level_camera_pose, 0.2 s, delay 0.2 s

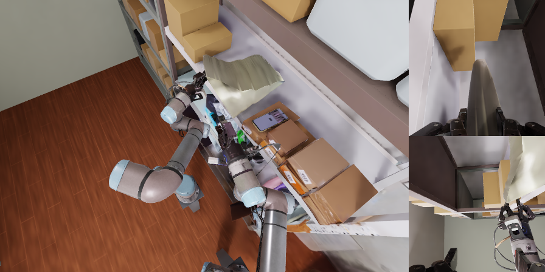R 57 640 372, -36 -5 93, -8 100 3, 77. L 6 760 723, 58 -2 81, 3 -100 -4, 41. Camera 1403, 0 90 44, 100 0 0
R514660343464495593492600503077 L501690431558498581503400496041

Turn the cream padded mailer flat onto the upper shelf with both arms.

R514660343464494593492600503076 L504697432558498581503400496001
